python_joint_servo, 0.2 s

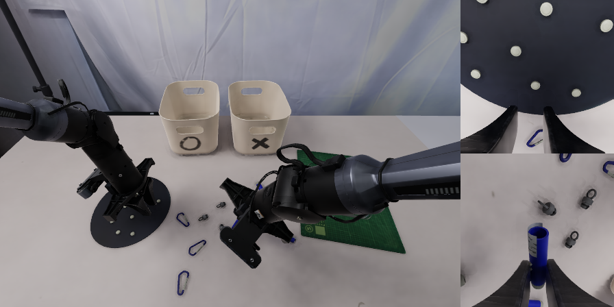R joints 51 100 -46 -27 16 -70, 258 -31 65, 41 25 -88, 48 75 44, 12. L joints -9 109 -57 -21 50 -72, 296 196 46, -7 -25 -97, 97 -22 -1, 22. Camera -9 1 493, 74 -1 -68, -1 -100 0
right.servo_j([0.895, 1.749, -0.808, -0.467, 0.278, -1.229])
right.gripper.move(0.012)
left.servo_j([-0.150, 1.894, -1.004, -0.362, 0.880, -1.254])
left.gripper.move(0.022)

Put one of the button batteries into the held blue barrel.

right.servo_j([0.852, 1.721, -0.733, -0.409, 0.066, -1.144])
right.gripper.move(0.000)
left.gripper.move(0.021)
